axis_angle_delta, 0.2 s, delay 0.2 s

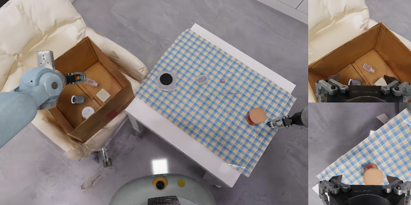R 324 -474 150, 17 2 -99, -18 98 -1, 103. L 549 295 223, 45 6 -89, 1 -100 -6, 103. Camera 171 18 1075, 28 -3 -96, -10 -99 0

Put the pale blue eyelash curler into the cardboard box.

right position: 0.0 0.0 0.0
left position: -0.1 -0.2 0.0; rotation: -0.36 0.16 -0.92 0.2; gripper: 10.3
